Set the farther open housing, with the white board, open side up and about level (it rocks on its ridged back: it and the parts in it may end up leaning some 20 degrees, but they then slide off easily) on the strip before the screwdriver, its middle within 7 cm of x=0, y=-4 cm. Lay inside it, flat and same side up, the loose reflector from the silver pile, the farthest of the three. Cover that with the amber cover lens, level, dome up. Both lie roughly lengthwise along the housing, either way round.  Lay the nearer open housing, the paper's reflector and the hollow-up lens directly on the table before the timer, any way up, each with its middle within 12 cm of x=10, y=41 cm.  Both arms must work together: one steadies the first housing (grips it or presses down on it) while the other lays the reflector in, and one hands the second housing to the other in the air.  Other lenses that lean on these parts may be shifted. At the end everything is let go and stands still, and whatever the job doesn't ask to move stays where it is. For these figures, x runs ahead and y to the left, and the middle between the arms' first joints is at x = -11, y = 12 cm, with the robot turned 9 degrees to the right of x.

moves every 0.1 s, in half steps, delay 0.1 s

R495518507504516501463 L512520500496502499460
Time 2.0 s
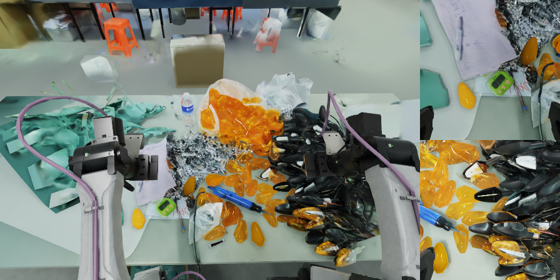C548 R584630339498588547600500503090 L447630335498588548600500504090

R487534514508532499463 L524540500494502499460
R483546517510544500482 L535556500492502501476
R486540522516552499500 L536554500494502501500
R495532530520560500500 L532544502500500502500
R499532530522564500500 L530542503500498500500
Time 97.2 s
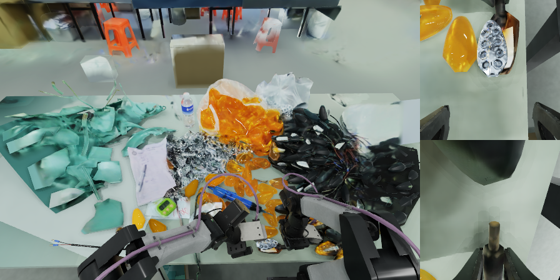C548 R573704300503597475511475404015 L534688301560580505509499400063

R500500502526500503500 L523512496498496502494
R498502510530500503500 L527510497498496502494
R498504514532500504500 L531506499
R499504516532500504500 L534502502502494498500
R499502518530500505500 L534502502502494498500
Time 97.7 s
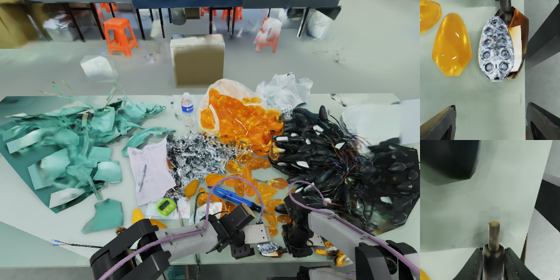C548 R574704297501599489511488401015 L537692300558582504509498400054

R498502520528498505500 L532502502502494498500
R497502518521494506500 L532502504500492498500
R495502517517494505500 L528500503500494498500
R495500517515494507500 L526500505500494498500
R493502519511494506500 L524500502
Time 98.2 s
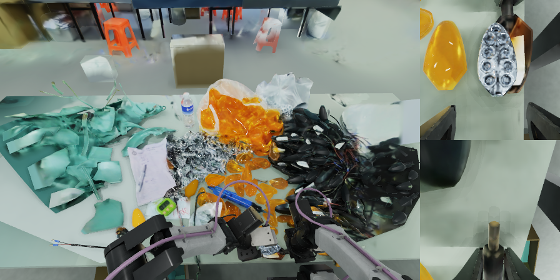C548 R574704297500600500512500401015 L542694299557582505510498401054

R493502519509496506500 L524500502500494500500
R493504519508498503500 L522500500
R493504519508498503500 L518498503
R493504515506498503500 L511496504
R494502513506498503500 L508496503
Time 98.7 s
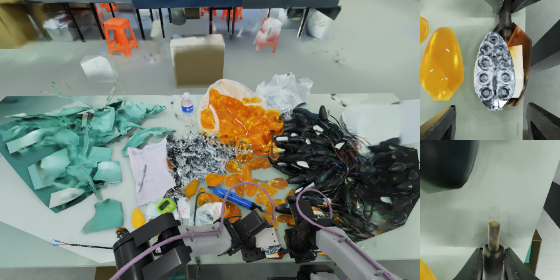C548 R574704297499600503514503401015 L545695299556583505512498401054

R494502513 L508494503
R494502511 L508494503
R494502511 L508494503
R494502511 L508496501
R496500509 L504498501
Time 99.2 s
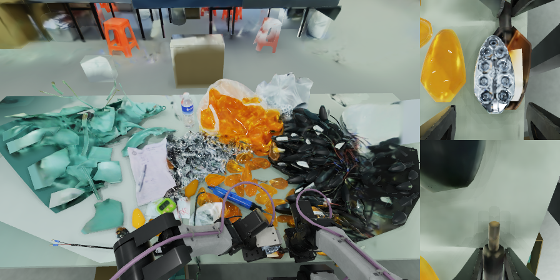C548 R574704298499600504514504401015 L545695299556582506513499401054

R499500506
R499500504
hold
hold
R501500496
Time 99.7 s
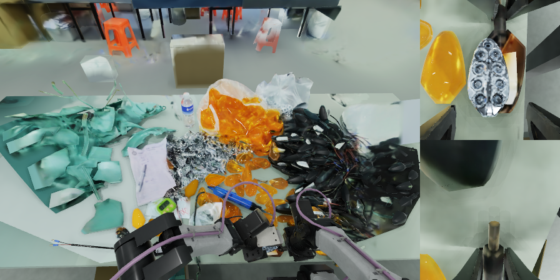C548 R574704300498600506514506401015 L546695299556582506513499401054

R501500496
R501500496
R501500496
R501500496
R501500496
R501500496
R501500496 L513512504
R501500496 L527524507
L525524507
L522522504
L518516503
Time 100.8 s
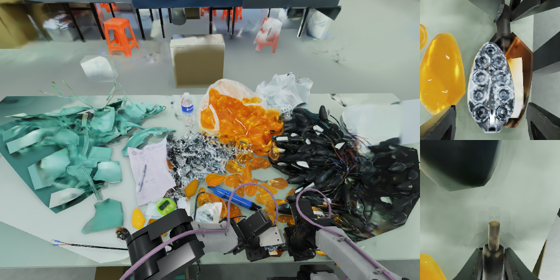C548 R574704300498600506514506401015 L548698300555583506513498401054

L516514503
L512514500
L508508499
L504506499
L500504498
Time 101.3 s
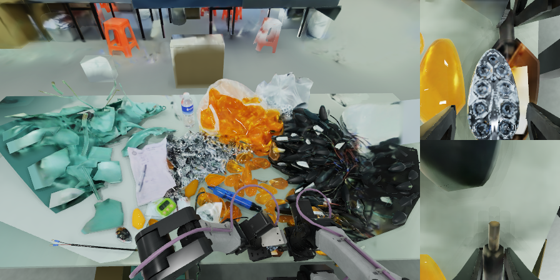C548 R574704300498600506514506401015 L551701301557582506513499401054

L498504498
L498504498500502500495
L499504496500502500495
L498504498500502502492
R501498506 L497504495500502502492
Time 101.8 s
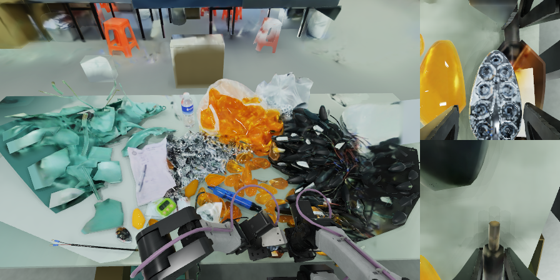C548 R574705298498600503513504401015 L551701301557582507513499401049

R500498510 L496504497500502502492
R500498510 L496502497500500502492
R500498510 L496502497500500502492
R500498510 L496502497500500502492
R500498510 L496502499500500500492
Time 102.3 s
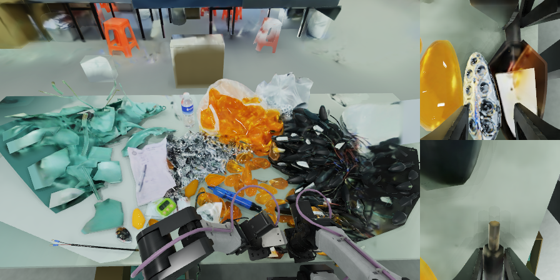C548 R574705298498600503513503401015 L551701300557582506513499401033

R500498510 L496502499500500502492
R500498510 L496502499500500502492
R500498510 L496502499500500500492
R501498508 L496502499500500500492
L498502500500500500492
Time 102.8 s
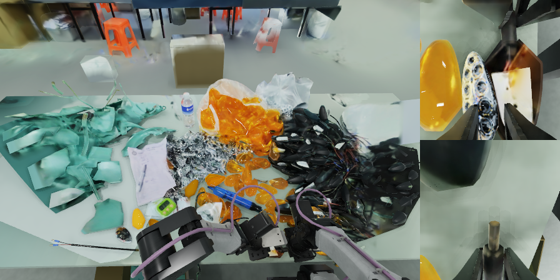C548 R574705299498600504514505401015 L551701300557582506513499401018

L498500500500500500493
L498500500500500500494
L498500500500500500495
L496502499500500502495
L494504497499500504495
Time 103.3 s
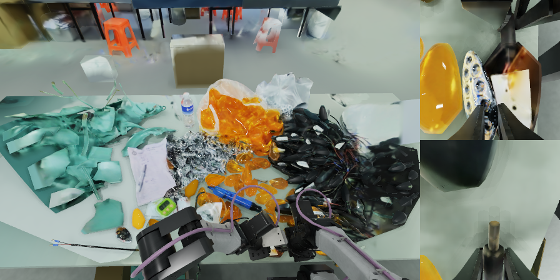C548 R574704299498600505514505401015 L552701301558581507513499401010

L492506497499500504495
L492506497497500504495
L493508495497500504506
L493508495
L493508495
